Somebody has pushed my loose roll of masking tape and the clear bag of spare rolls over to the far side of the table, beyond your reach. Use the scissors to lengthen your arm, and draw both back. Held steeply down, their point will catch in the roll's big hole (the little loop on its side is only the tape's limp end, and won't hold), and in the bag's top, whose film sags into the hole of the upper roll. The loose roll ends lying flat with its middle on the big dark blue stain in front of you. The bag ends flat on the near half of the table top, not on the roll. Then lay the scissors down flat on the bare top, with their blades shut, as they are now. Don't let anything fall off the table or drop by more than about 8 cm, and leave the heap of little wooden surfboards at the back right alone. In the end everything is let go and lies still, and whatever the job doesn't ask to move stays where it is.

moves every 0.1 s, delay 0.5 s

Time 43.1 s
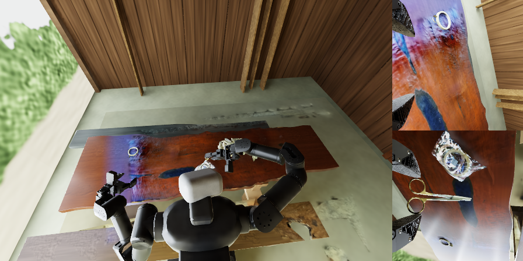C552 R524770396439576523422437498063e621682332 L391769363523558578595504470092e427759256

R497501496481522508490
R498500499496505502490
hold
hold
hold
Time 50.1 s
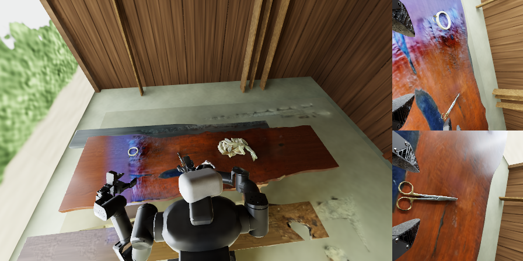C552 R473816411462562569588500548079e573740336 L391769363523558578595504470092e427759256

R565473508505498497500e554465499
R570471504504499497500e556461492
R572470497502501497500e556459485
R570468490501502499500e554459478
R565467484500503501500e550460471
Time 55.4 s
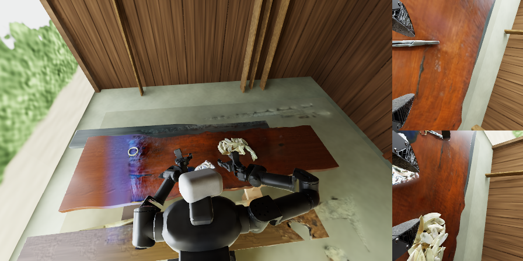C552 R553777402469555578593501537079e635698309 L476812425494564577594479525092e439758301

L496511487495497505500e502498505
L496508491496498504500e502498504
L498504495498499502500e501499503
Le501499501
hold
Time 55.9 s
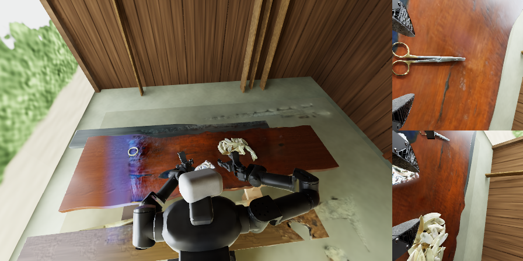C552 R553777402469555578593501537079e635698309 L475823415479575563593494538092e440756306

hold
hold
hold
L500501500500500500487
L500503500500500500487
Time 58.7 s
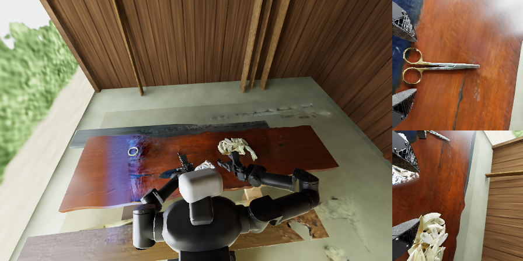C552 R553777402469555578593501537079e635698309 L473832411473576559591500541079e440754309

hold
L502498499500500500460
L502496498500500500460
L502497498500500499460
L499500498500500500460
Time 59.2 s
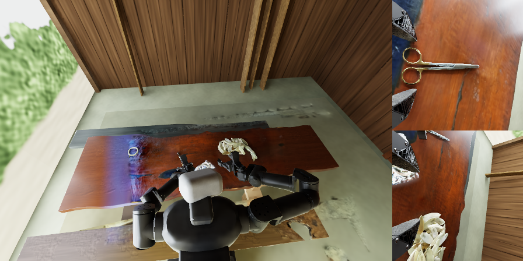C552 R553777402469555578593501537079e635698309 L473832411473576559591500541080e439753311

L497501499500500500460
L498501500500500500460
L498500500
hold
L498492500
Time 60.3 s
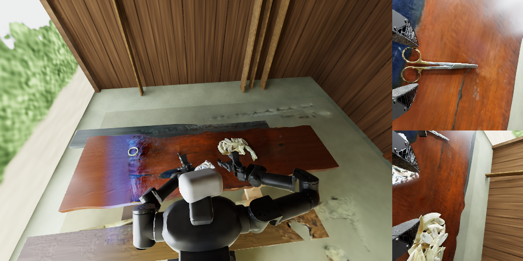C552 R553777402469555578593501537079e635698309 L474829410474577559591500541063e438753310

hold
hold
hold
L500499502500501501490e500499502
L501498508502504503490e499496505
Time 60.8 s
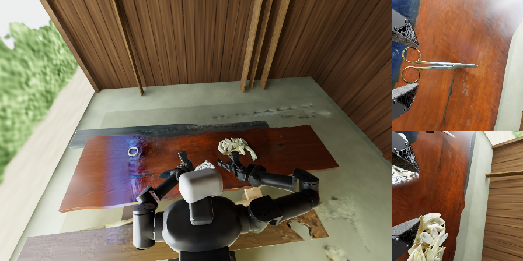C552 R553777402469555578593501537079e635698309 L474819411474576559591499541063e434752311

L501496516505508505490e496492510
L499495523507512508490e493488514
L494494528508516511490e491484518
L490494533508519514490e488480520
L482495535508520517490e487476522
L472494537508521520490e485472523
L459494537506521523490e483469522
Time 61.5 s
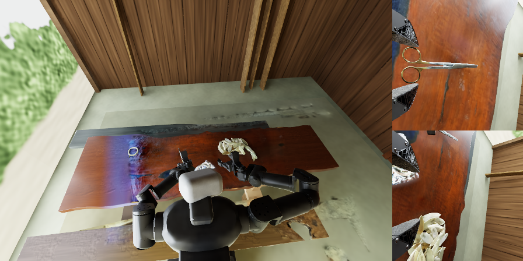C552 R553777402469555578593501537079e635698309 L474819414475574563593501536063e433751312

L445494537504520525490e481467520
L431491536502519526490e480464517
L416488533500517527490e478463514
L403483529498514527490e478462511
L393478524496510527490e479463508
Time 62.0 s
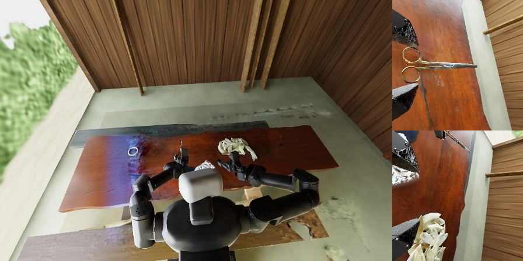C552 R553777402469555578593501537079e635698309 L468816430483559579597523504063e427740322

L387471518494507527490e480464505
L386466511493504525490e481466502
L388462505493501522490e482468500
L395461498493499520490e484472498
L408462493494498517490e486476497
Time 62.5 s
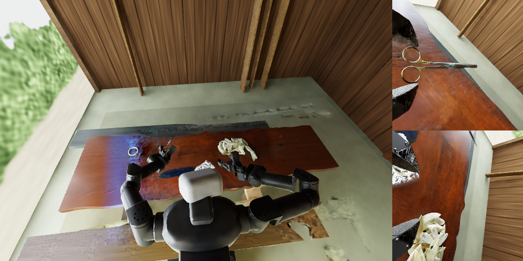C552 R553777402469555578593501537079e635698309 L428811446485553583571564471063e416721330

L425466491495497513490e489481496
L444474492496497510490e492487497
L467484495497498506490e496492498
L487493498e498496499
L497497500
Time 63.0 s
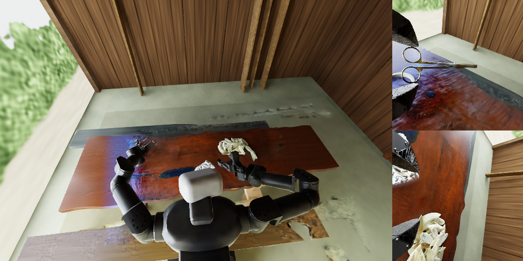C552 R553777402469555578593501537079e635698309 L375795446468557576542580457063e407706330

hold
hold
hold
hold
hold
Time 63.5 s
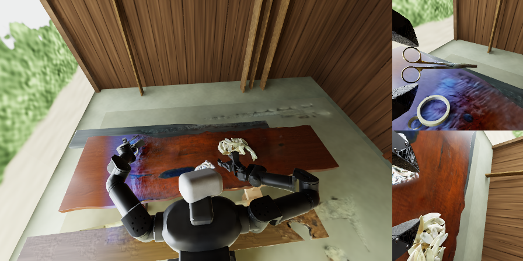C552 R553777402469555578593501537079e635698309 L356786442459557571534582454063e404700329

L499500500492514517490
L499500500483527534490
L502502499478532541490
L502501500479532541490
L500501499479531541490
L498502497478531541490
L499501499478532541490
L497500499479532541490e508498505
L498500499488518524490e501499500
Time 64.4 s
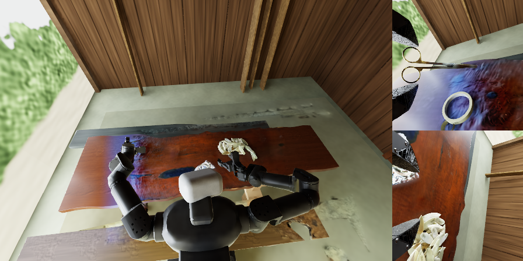C552 R553777402469555578593501537079e635698309 L355786443460557572476569432063e407698331

L497499499498503505490
hold
hold
hold
hold
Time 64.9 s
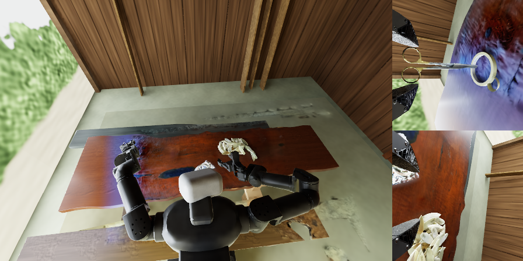C552 R553777402469555578593501537079e635698309 L356786443461557572414505449063e413695336

L501501501499500500490
L501502502
L502502503498500499490
L502504502e494506496
L502502503498501499490e492507495
L500503501
L500502502499499499490
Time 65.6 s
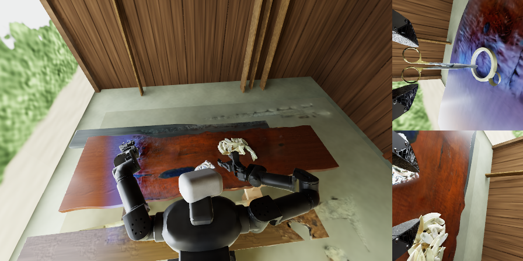C552 R553777402469555578593501537079e635698309 L355786442460557571413500451063e412695335

L500503501498500499490
L502504501
L501504501e495508496
L502506500e495509495
L499505499
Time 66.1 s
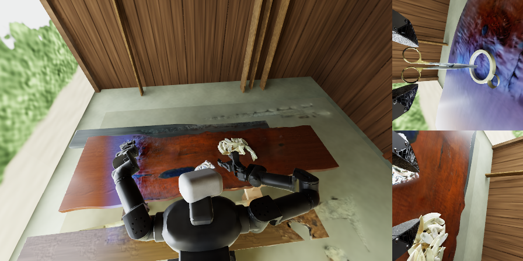C552 R553777402469555578593501537079e635698309 L356787444462560570412500452063e411698334

L499504499
L500505499
L501506499
L502506500
L502506500
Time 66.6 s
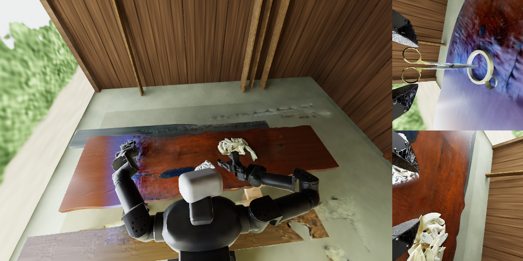C552 R553777402469555578593501537079e635698309 L356789444462561570412500452063e410701333

L502505500
L502505499
L501505499
L501505500
L502505500
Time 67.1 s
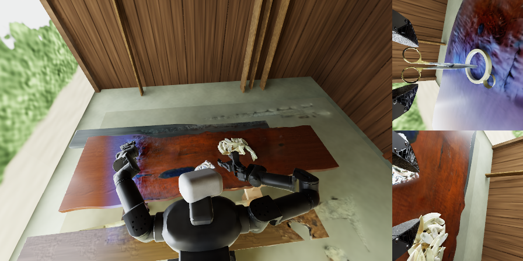C552 R553777402469555578593501537079e635698309 L356790444462561569412500452063e411704333

L502506500
L502506500
L502505500
L502505500
L501505500
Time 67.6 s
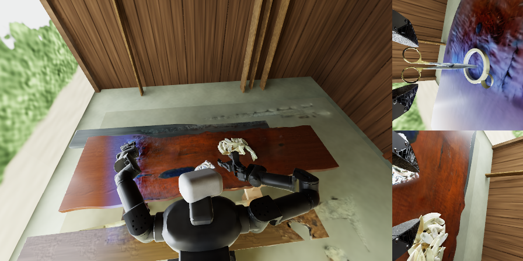C552 R553777402469555578593501537079e635698309 L355792444462561569412500452063e411706333

L501506499
L502507498
L503509498
L500500500500500500490
L500500500
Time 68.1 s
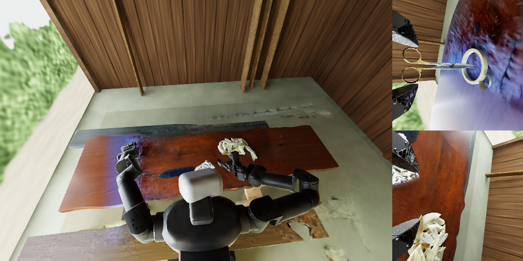C552 R553777402469555578593501537079e635698309 L355794444462561570412500452063e413709333

hold
hold
L502502500
L502502500
hold
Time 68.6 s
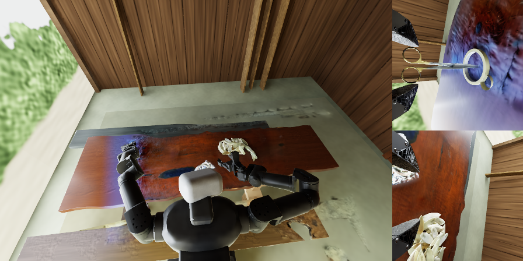C552 R553777402469555578593501537079e635698309 L355794445462560570412500452063e413711333

hold
hold
L503497500498500499490
L505494501496500498490
L507494499497500499490
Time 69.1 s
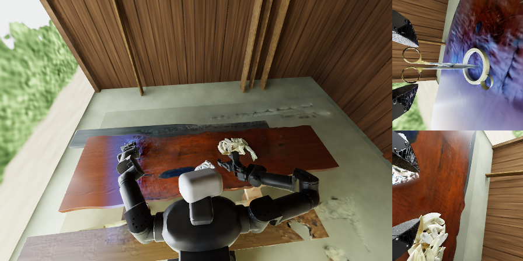C552 R553777402469555578593501537079e635698309 L355794445462560570412500452063e414711333

L508494498499500500490
L511499494
L510499493500501500490
L509499494
L508499493499502500490
L509499493
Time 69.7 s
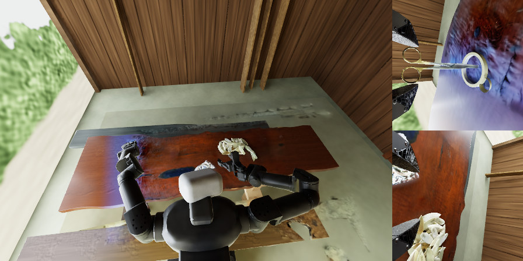C552 R553777402469555578593501537079e635698309 L358793445463564568412500452063e413707334

L508498493500502500490e488491493
L510499493e488492493
L511498494501501499490
L514498495
L511498493500502500490
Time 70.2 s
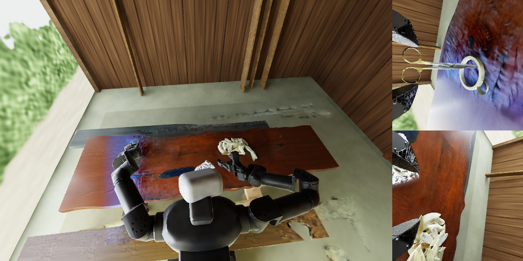C552 R553777402469555578593501537079e635698309 L364793442465564568411500455063e409698333

L511499492
L510499493500502500490
L511499493
L510499493501502500490
L511499493
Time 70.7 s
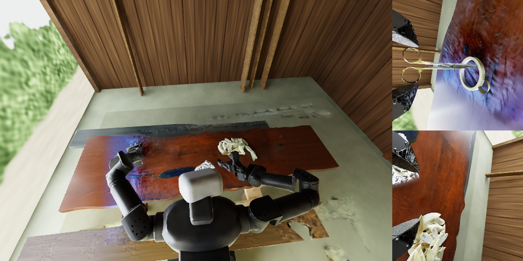C552 R553777402469555578593501537079e635698309 L371792439468564570409500458063e406693331

L511500492500502500490
L511499493e492498493
L510499493500502501490e491498493
L512499494
L513499494500502499490
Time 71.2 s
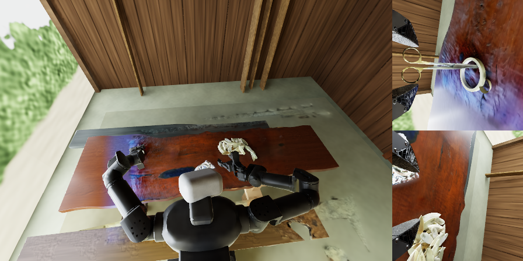C552 R553777402469555578593501537079e635698309 L378792436471564571408501461063e403690329

L513498494
L511498493501502500490
L512499493
L510500492500502500490
L511499493
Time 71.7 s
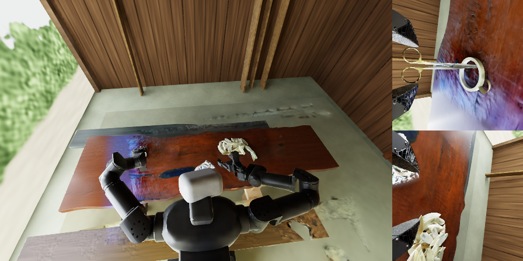C552 R553777402469555578593501537079e635698309 L384793433473565572406500465063e401688327

L510499493500502501490
L512499494
L511499494500502500490e493501494
L513499494e493501493
L511499493500502499490
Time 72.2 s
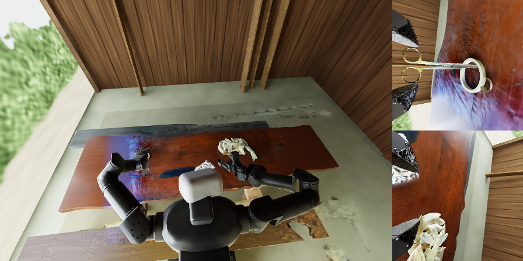C552 R553777402469555578593501537079e635698309 L391793430477564573405501469063e400687326

L514499493
L512498494501502500490
L512499494
L511500493500502500490
L512499493
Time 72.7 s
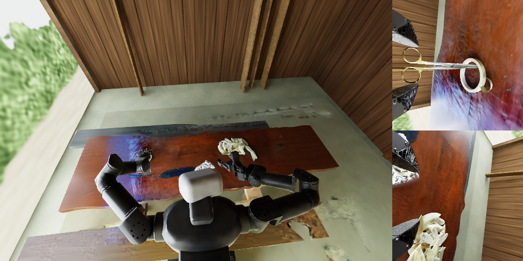C552 R553777402469555578593501537079e635698309 L397793427478564573404500471063e398686324

L511498493500502500490
L511499493
L510499494500502500490
L512499493e495502496
L512499494501502500490e495503496
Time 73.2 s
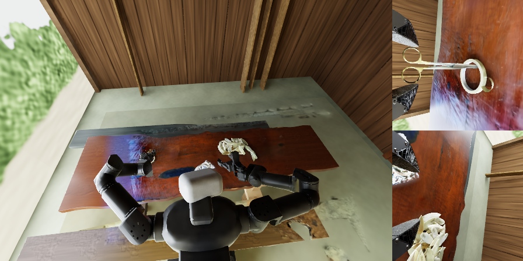C552 R553777402469555578593501537079e635698309 L404793424482564574403501476063e398685324

L513500494501502500490
L513499493500502500490
L513499493500502500490
L513499494500502500490
L513500494500502500490
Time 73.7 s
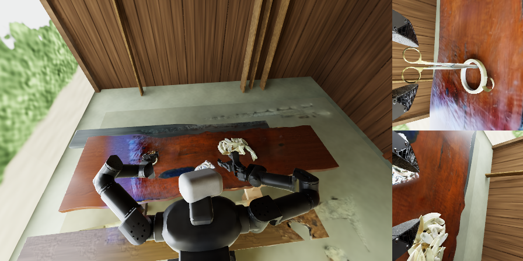C552 R553777402469555578593501537079e635698309 L411792421485564575402500480063e397685323

L513499494500503500490
L513499493
L513499493501502500490
L514499494501503500490e498503498
L512501493
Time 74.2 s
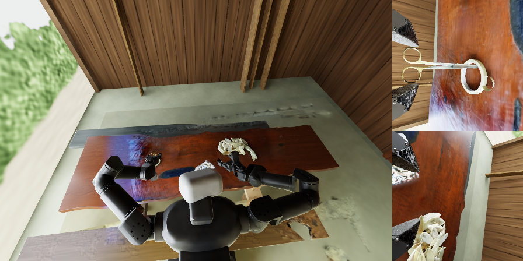C552 R553777402469555578593501537079e635698309 L417793418487564575401501483063e397685323

L512500493500501500490
L514498494500502500490
L515499494500503500490
L514498495
L513499494500502500490
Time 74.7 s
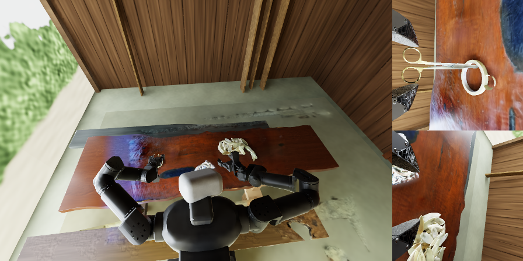C552 R553777402469555578593501537079e635698309 L424792415491564576401500488063e397685323

L514500493500503500490
L513499493
L513500493500502500490
L514500493
L513500493501502500490
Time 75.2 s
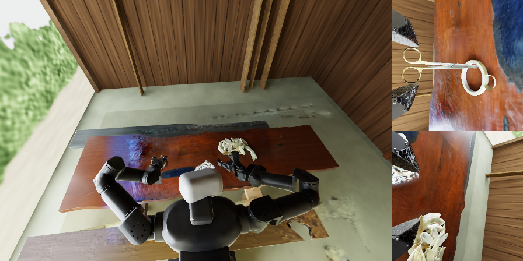C552 R553777402469555578593501537079e635698309 L431792411493564576400500491063e398685324

L514500493501503500490e499503500
L514500493500503500490
L514499494
L514498494500502500490
L515499494
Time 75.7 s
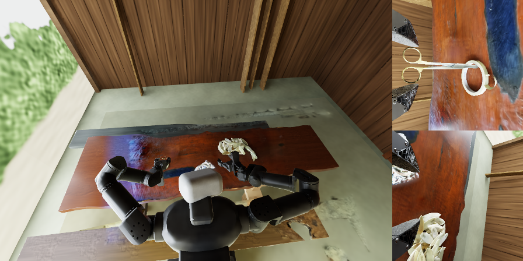C552 R553777402469555578593501537079e635698309 L437792409496564576400500494063e399685325

L514499494500502500490
L515499494500503499490
L515498494
L515498494501502500490
L516498494501503500490
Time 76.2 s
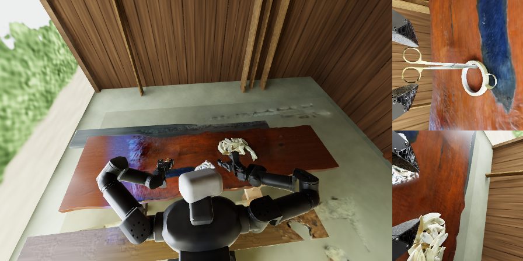C552 R553777402469555578593501537079e635698309 L444792405499564577400500499063e400686326

L514499494
L514499494500502500490
L515499494500503499490
L515499494500503499490
L515499494501502500490
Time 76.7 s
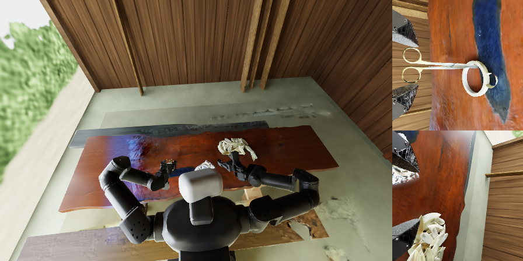C552 R553777402469555578593501537079e635698309 L452792402502564577400500503063e402687328

L515498494501502500490
L515499493500503499490
L515498494
L515498494500502500490
L516498493500503500490
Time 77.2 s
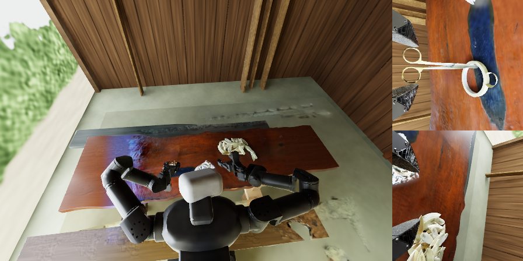C552 R553777402469555578593501537079e635698309 L458793399505564576400500507063e403687329

L515499494
L515499494501502500490
L515498494501503499490
L514499493
L515499493500502500490
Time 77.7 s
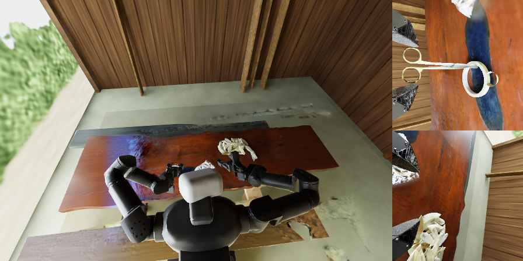C552 R553777402469555578593501537079e635698309 L465792396508564576401500511063e406688332

L514499494
L511498496500502499490
L503497500
L497496503
L493489504
